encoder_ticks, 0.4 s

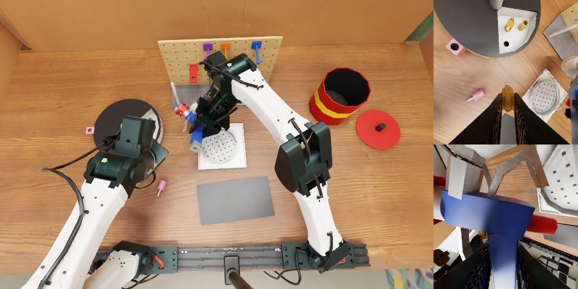R joints 30 137 127 -82 -46 42, 340 84 141, -37 61 -70, -34 -79 -51, 28. L joints -13 70 53 -49 -6 -58, 274 204 147, 40 1 -92, 67 -69 28, 15. Camera 68 26 801, 34 0 -94, -3 -100 -1
2392,3611,3494,1120,1529,2527,28,1898,2850,2647,1487,1975,1383,15

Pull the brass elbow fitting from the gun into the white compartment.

2392,3611,3494,1120,1529,2527,0,2002,3095,2822,1407,2040,1510,0
